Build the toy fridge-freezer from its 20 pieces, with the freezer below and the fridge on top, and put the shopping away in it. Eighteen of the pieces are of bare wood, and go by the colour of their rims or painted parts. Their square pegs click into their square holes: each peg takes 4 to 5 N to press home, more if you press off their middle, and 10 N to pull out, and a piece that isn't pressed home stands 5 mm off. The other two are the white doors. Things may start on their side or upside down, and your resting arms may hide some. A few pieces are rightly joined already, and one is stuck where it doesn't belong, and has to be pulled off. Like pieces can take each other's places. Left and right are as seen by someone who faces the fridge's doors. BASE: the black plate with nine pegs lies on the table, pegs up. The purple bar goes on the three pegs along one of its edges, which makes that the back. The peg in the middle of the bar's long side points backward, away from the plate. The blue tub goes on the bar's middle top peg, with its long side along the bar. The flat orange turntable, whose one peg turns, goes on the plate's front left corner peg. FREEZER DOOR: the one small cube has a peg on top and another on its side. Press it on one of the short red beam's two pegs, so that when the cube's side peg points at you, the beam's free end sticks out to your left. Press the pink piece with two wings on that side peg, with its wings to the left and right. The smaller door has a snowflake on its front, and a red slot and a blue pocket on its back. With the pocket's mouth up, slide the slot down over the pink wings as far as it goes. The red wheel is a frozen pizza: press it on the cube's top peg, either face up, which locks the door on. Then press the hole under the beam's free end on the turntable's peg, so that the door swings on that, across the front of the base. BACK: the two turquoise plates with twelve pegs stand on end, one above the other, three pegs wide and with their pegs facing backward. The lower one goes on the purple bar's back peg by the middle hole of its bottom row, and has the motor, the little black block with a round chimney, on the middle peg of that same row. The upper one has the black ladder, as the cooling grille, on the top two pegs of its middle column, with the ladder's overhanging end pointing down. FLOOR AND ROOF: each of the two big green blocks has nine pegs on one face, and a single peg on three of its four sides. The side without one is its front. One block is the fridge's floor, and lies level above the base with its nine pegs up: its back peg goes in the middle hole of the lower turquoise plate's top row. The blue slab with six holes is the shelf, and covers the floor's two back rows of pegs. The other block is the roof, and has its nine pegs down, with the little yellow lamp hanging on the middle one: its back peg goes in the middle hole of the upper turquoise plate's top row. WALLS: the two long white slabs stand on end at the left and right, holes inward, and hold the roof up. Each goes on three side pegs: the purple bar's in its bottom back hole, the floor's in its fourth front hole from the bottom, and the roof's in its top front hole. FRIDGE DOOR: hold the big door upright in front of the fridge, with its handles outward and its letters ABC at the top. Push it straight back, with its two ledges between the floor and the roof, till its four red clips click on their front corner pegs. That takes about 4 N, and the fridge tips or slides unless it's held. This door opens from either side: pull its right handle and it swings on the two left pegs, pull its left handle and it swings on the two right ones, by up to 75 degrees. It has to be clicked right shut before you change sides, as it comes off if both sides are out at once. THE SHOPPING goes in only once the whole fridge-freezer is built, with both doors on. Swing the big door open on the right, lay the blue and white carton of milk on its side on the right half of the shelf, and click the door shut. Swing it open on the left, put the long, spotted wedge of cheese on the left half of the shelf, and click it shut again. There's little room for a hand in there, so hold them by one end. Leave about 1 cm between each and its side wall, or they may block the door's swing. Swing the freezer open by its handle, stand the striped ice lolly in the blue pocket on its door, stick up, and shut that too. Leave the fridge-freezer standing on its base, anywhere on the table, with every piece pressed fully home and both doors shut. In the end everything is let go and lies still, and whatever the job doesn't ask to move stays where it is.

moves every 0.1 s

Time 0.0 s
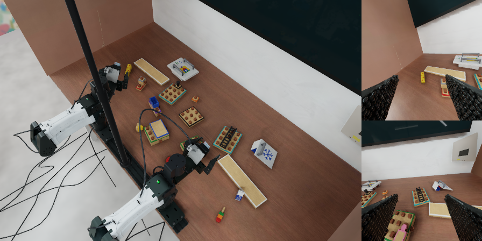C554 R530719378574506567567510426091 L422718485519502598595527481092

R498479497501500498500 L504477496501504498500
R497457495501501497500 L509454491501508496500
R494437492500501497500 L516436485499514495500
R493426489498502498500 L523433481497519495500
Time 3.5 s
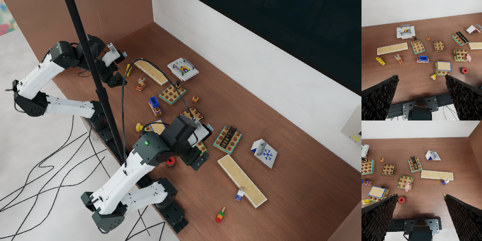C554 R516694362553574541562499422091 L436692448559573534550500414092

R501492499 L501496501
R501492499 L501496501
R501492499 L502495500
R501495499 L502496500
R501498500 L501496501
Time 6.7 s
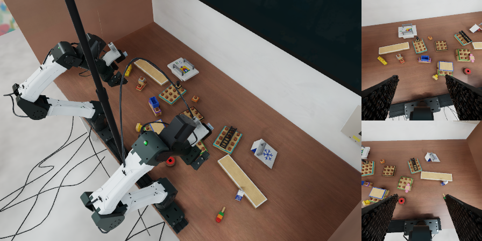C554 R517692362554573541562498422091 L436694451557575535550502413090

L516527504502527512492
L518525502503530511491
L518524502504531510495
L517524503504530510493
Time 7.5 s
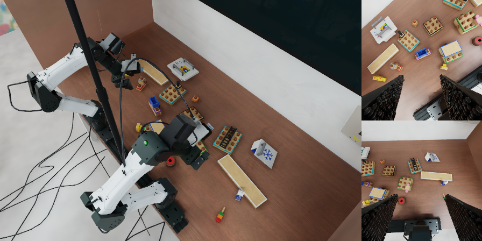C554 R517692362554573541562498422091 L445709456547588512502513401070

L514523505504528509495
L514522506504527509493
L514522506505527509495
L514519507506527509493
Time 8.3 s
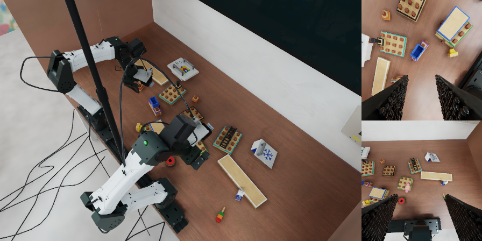C554 R517692362554573541562498422091 L452725462526597497453510412054

L516515512507527508500
L516516513506526508500
L516517512506526508500
L517517513506526508500
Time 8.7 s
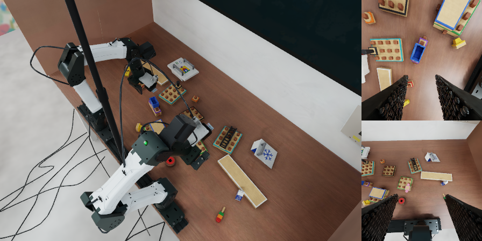C554 R517692362554573541562498422091 L455732466514599495433506426054

L517517512506527509500
L516517513506526508500
L514516512506523507500
L512513510505520506500
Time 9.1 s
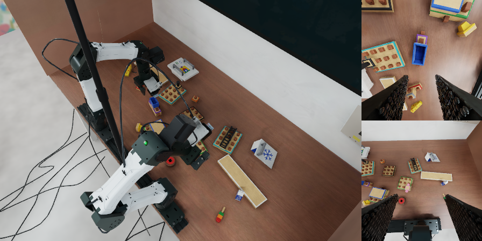C554 R517692362554573541562498422091 L459738469503600497418500443054

L510511507504515503500
L509509506503510501500
L507508504502507501500
L505510501501506501500
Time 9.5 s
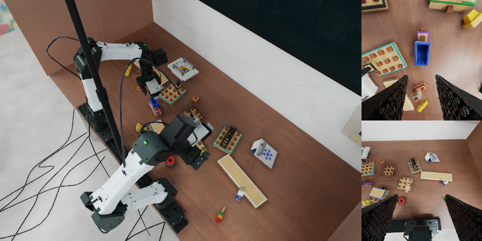C554 R517692362554573541562498422091 L460741471501600500413500450054

L505511500500505501500
L503512499500505501500
L501513498499505502500
L499511497499504503500
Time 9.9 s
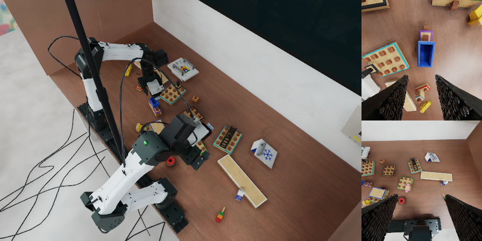C554 R517692362554573541562498422091 L462743472501600501413501451054

L499509496499504502500
L500508496499504502500
L500507496499504502500
L500506496499503502500
L500506497499503501500
L500506497499503501500
L500506497499503501500
L500506497499503501500
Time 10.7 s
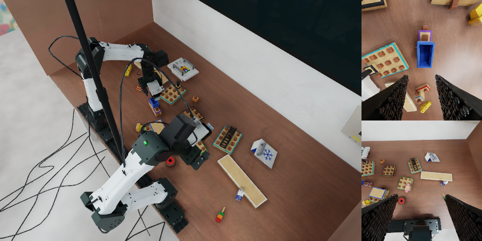C554 R517692362554573541562498422091 L462743472501600501412501452054

L499506497499503501500
L499505496498502502500
L500504497
L501503498
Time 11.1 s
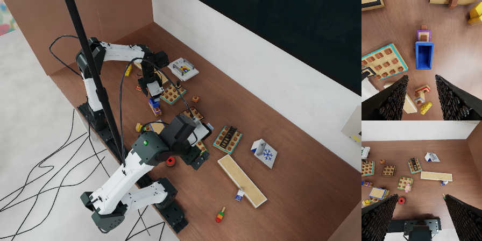C554 R517692362554573541562498422091 L461745471500600500412500453054

L501501498
hold
hold
hold
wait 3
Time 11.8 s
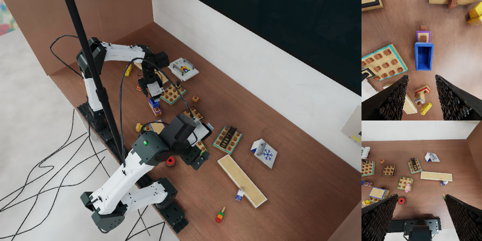C554 R517692362554573541562498422091 L461745471499600500411499454054

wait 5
L500501501
L498505501
L497508499499499500500
L495511498
L493516497
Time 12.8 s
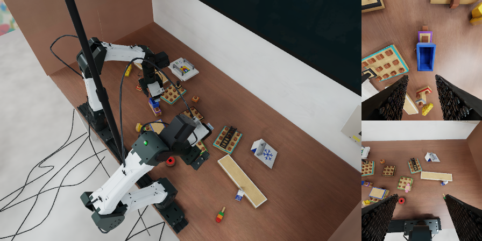C554 R517692362554573541562498422091 L462746471500600500411500455054

L492521497
L493526496
L493528495
L493522495498499502500
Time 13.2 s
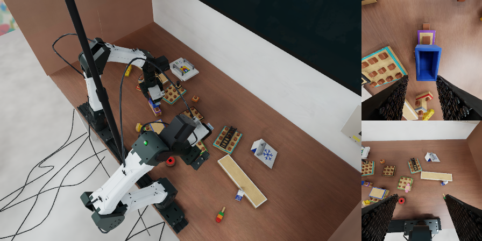C554 R517692362554573541562498422091 L462752471500600500411500454054

L492520495498499502500
L494518496
L493519495
L492517495
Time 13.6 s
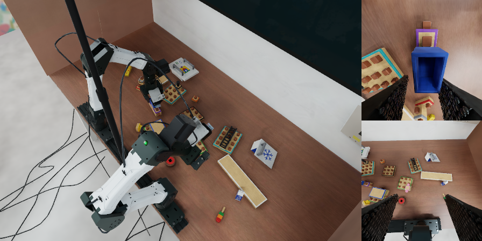C554 R517692362554573541562498422091 L462756471500600500411500454054

L493515495
L493514496
L493514496
L493514495
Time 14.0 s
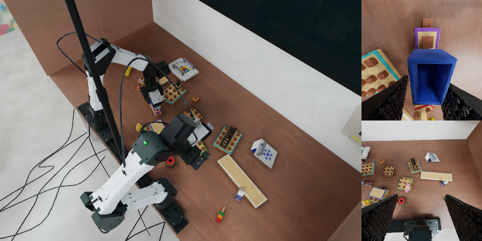C554 R517692362554573541562498422091 L462759471500600500411500454054

L493512495
L493510495
L493508496
L493507496
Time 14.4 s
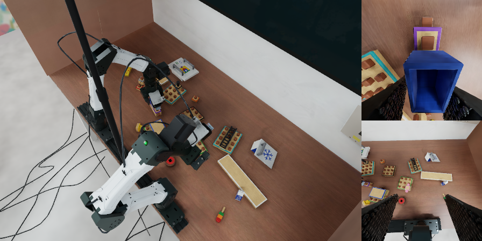C554 R517692362554573541562498422091 L462760471500600500411500454054

L493507496
L493507496
L493507496
L493506496
L493506496
L495505497
L495504497
L495504497
L496504498
L496503498
L496503498
L496503498
L496503498
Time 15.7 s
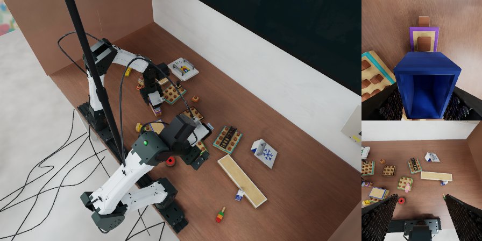C554 R517692362554573541562498422091 L461761470499600499411499454054

L496503498
L497502499
hold
hold
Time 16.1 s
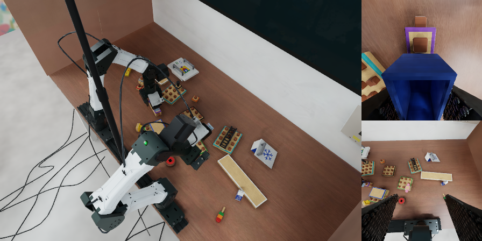C554 R517692362554573541562498422091 L461762470499600498411498454054

L499500501500499500460
L499500502500499500460
L499500502500499500468
L499500501500499500470
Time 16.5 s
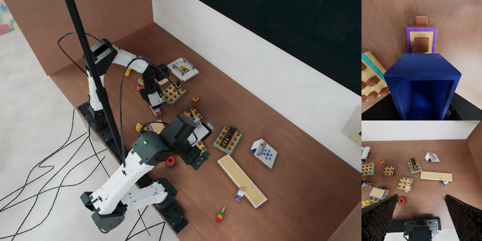C554 R517692362554573541562498422091 L461762470499600498411498454031

L499500501500499500470
L499500501500499500470
R508505512497496498500
R516510523494491497500 L500500501
R522517531491489496500 L500500500
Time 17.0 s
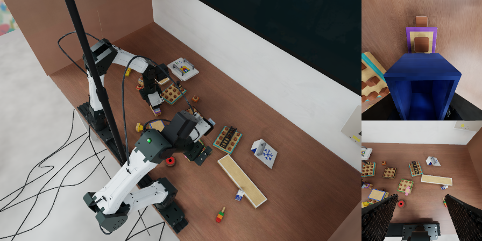C554 R520691366555571544566495425091 L461762470499600498411498454032

R516521521491492499500
R512522522490491497500
R513519527492489494500
R515522534490487494500
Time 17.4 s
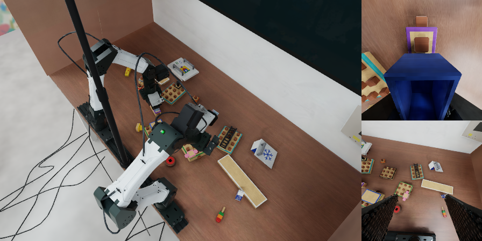C554 R526694376554571545573487433091 L461762470499600498411498454032

R513528534488488494500 L502491502501500499490
R509529535489487494500 L505483503501500498490
R506529533489488493500 L508475505502500497490
R503528533490488492500 L514471507503500496490
